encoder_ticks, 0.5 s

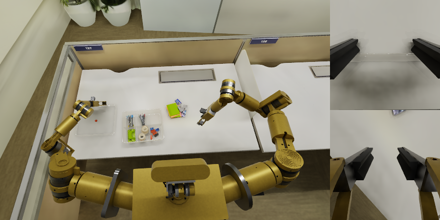R joints -22 58 38 -102 69 109 18, 404 -219 160, 15 14 -98, 82 -57 4, 43. L joints 42 45 -36 -69 -43 57 -38, 667 540 4, 52 -1 -86, -1 -100 1, 87. Camera -86 43 1266, 46 -2 -89, -5 -100 -1
1799,2707,2483,884,2828,3293,2249,43,2528,2561,1643,1264,1561,2699,1616,87

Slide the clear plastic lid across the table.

1799,2707,2483,884,2828,3293,2249,45,2533,2545,1640,1212,1548,2757,1599,86
